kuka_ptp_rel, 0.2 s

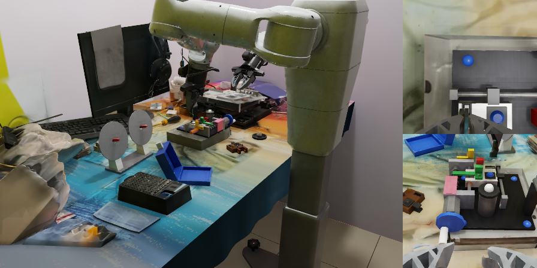R joints -143 25 108 -88 74 -25 60, 385 -236 169, 4 83 -56, 100 -6 -1, 26. L joints -12 -69 21 -96 -169 13 68, 436 8 135, 23 -1 -97, -2 -100 1, 2. Camera -335 999 522, 55 -75 -36, -81 -59 -1

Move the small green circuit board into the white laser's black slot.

R: GRIP(26.1)
L: PTP_REL {A1 2.21, A2 0.29, A3 -0.96, A4 0.17, A5 2.06, A6 -0.13, A7 0.61}
L: GRIP(0.0)
